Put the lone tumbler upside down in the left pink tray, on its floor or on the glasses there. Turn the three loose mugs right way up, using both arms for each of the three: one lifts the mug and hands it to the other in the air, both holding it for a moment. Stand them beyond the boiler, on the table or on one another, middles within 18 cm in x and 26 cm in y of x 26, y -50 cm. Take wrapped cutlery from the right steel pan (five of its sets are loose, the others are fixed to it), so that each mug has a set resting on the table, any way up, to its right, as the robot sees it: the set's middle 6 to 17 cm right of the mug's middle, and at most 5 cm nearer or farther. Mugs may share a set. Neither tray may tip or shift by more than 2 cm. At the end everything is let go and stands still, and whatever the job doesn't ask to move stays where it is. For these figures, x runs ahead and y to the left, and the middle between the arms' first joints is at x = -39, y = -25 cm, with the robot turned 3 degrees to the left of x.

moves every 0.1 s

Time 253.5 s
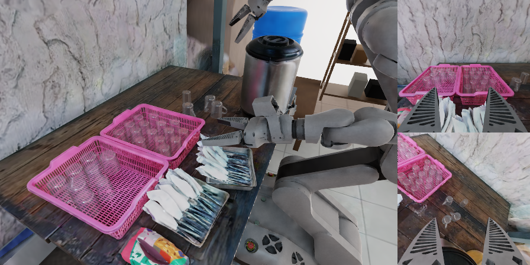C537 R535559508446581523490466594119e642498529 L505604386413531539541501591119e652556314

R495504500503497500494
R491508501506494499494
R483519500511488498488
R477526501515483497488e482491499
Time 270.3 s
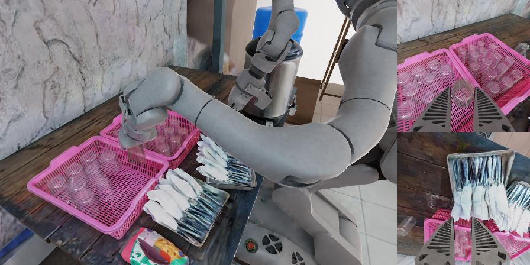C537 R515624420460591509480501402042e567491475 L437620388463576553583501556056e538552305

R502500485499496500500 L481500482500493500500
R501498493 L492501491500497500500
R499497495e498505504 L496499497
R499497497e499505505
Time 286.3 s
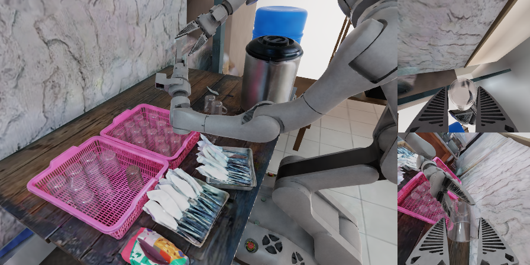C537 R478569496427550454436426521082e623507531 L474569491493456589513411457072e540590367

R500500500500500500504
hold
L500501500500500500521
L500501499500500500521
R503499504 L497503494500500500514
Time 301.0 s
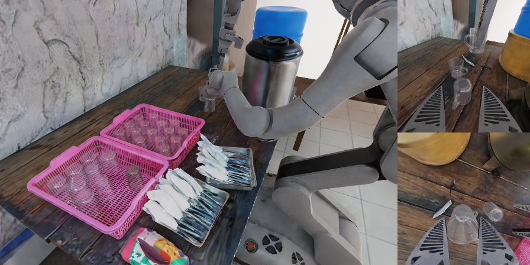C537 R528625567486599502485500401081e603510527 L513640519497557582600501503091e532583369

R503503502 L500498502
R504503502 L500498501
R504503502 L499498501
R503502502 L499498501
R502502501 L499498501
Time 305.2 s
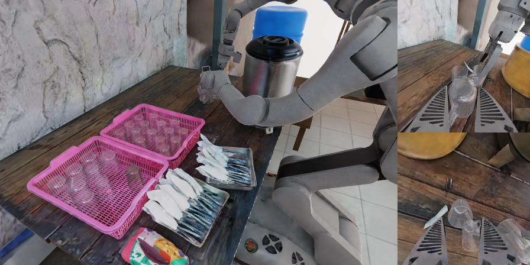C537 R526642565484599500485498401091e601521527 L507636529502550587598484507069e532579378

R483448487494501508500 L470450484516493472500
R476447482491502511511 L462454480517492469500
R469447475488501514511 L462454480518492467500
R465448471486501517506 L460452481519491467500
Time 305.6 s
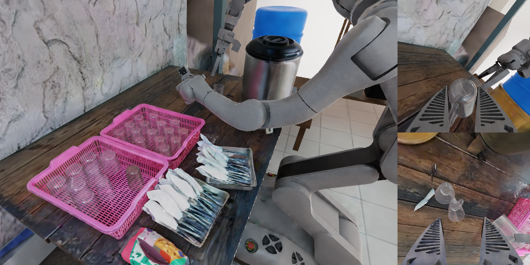C537 R515621556467593486486480403101e608513529 L492617520508525596579439509069e529579371

R463449470486502518500 L461450482519491467500
R463449471486502517500 L461449482518492467500
R464450471486501517500e511494502 L461448482518492467500
R464450471486501517500e510496502 L460447481519492467500e502501503
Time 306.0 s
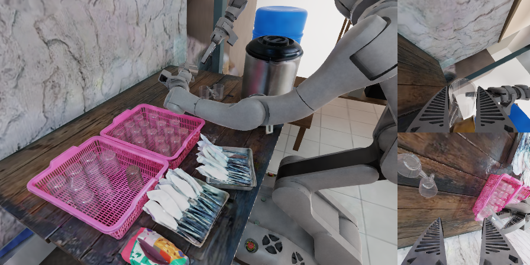C537 R499600543445577468492457410101e614511531 L475598512501498600540408498069e529579370

R463450471487501516500 L461449481519491467500
R463450471486501516500 L466448484519492467500
R465453471486501516500 L465452483519492467500e517515508
R466456471486502516500 L469459485516494471500
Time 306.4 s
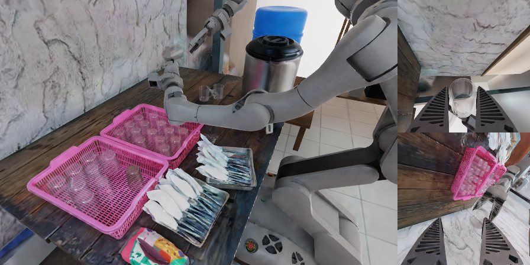C537 R483578530428553456504440420101e616513531 L459578504481477595495403475069e534583373

R466456469486502516500 L474466486514495476500
R471463474487501514500 L483473491510496484500
R475470478489501511500 L490481495507497489500
R483481484492501507500 L493488496504498494500
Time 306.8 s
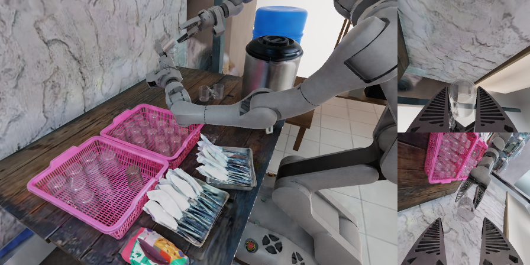C537 R471561520419530449517429431101e616517532 L453570501472471592476410464069e541588377

R488489489495501505500 L496494498502498498500e499501495
R494497495498500502500 L495496497e496500492
R499502498 L491503492
R500503499 L492498493
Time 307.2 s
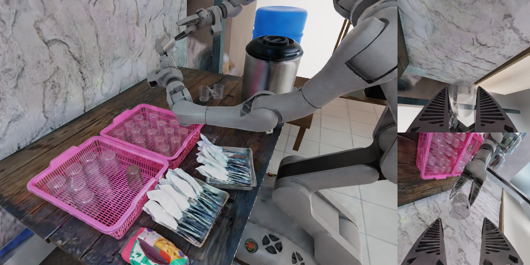C537 R468558518418525449519428433101e615518532 L453570501471471591475410464069e541588376

R501504498 L494495495
R501504498 L498497499
R500504498 L498497499
R500503499 L499498499
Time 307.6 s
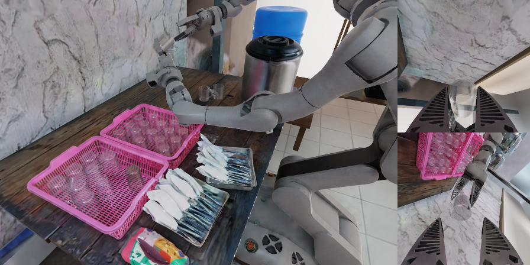C537 R468558518418526449519428433101e615518532 L452569501470471591476410463069e541588376

R500502500
hold
hold
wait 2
R497502497
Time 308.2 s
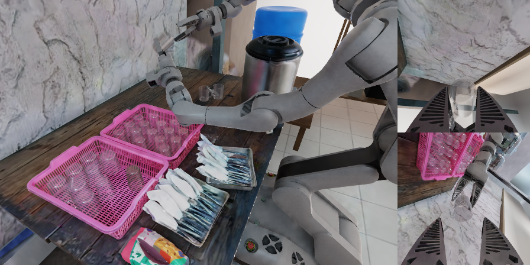C537 R468559517418526449519428433101e614518531 L452569501470470591476411463069e541588376

R493503494
R486506488
R481509484
R478511482
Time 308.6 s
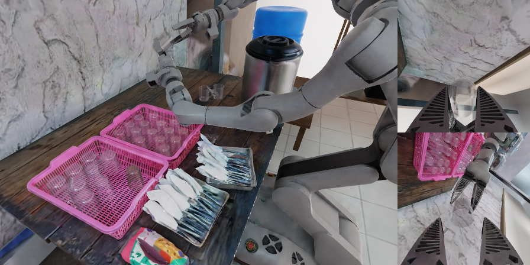C537 R463562512418526449519428434101e610519531 L452569500470470591476411463069e541588376

R476512480
R480511483
R485509487
R490505493500501500494
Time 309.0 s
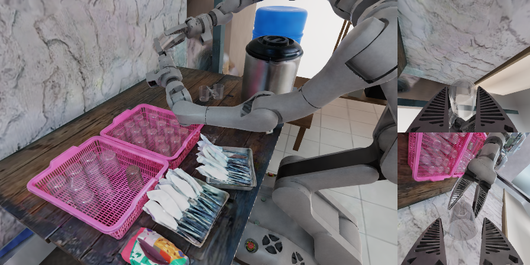C537 R455566506418526449518428433100e604521529 L452569501470470591476410463069e541588376

R493503496500501500494
R497500498500500501488
R499499499500500501488
R499498501500500501488
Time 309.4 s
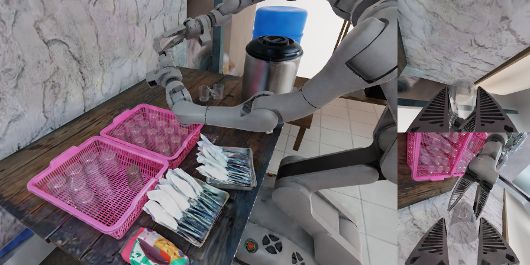C537 R454566505418526449518428433085e604521528 L452569500470470591476411463069e541588376

R499499501500500500488
R500499500500500500494
R500499500500500500494
R500499501500500500494
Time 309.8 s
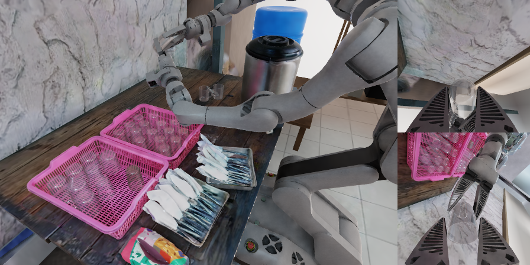C537 R454566505418526449518428433084e603521528 L452569500470470591476411463069e541588376

R500499500500500500504
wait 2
L500500500500500500524
R500499501 L499501500500500500524
R503497504 L497504494500500500515e492496492
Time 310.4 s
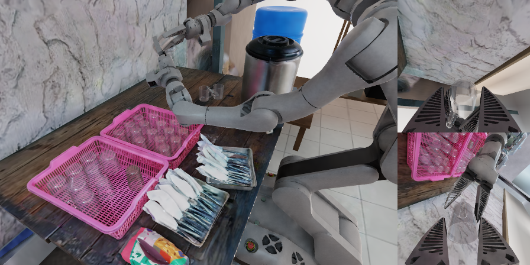C537 R454566506418526449518428433084e604521529 L452569500470470591476411462090e540588375

R505496507 L495506489e490496488
R512499516500503498500 L488513477499499501500
R517504523501505495500 L488514472498500502500
R524512531502509491500 L490512467494500505500
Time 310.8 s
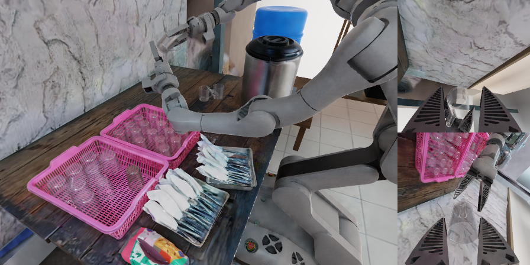C537 R460568513417532454511428432084e609519530 L449573492471472591478409465092e537587368

R528518536503513487500 L490511463492500508500
R531524540504516484500 L492509463490499510500
R532528541504518483500 L494509465488499511500
R533532541504519482500 L497507472490500509500
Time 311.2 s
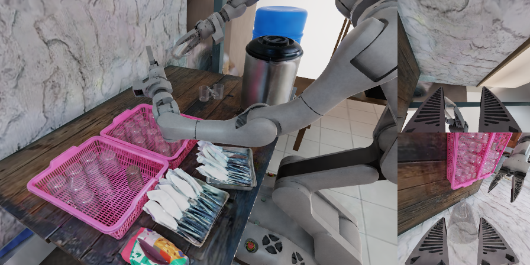C537 R473582530420555477475434429084e621513532 L446575478474480594491403477092e535587359

R532532541504519482500e514482499 L497507478492500507500
R532532541505519482500e505481497 L498505487495500504500
R528529541506518482500 L499504493497499502500e498497486
R529532540505518481500 L500504497e498497488
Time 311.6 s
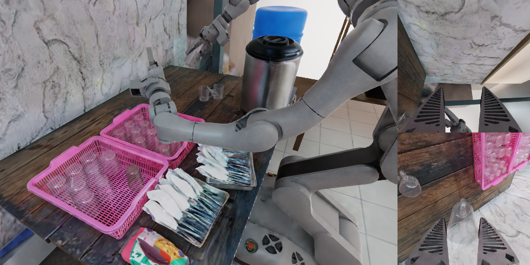C537 R488597547435576501440450438084e623508531 L446576474475484595496402483092e534586354

R531537543506518480500 L496505494
R532538544506519480500 L497501497
R533541543506519480500
R533541542506518480500
